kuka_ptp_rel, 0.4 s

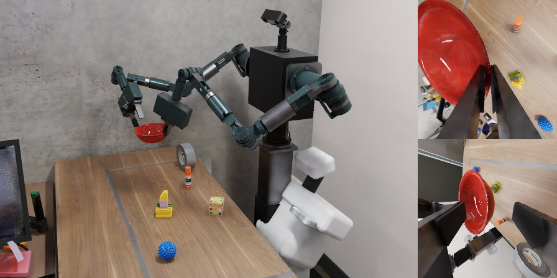R joints -33 90 104 -49 39 116 -11, 605 -167 328, -15 74 -66, 26 -62 -75, 61. L joints -142 -103 145 -84 -38 97 70, 517 -19 309, 18 -34 -92, -61 70 -38, 6. Camera 944 1675 914, -32 -88 -34, -94 34 0

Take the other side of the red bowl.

R: PTP_REL {A1 -14.53, A2 2.19, A3 18.96, A4 -4.55, A5 19.53, A6 -1.20, A7 -9.47}
R: GRIP(80.0)
L: PTP_REL {A1 6.65, A2 3.51, A3 -3.06, A4 -11.16, A5 0.27, A6 -8.57, A7 -17.11}
L: GRIP(0.0)
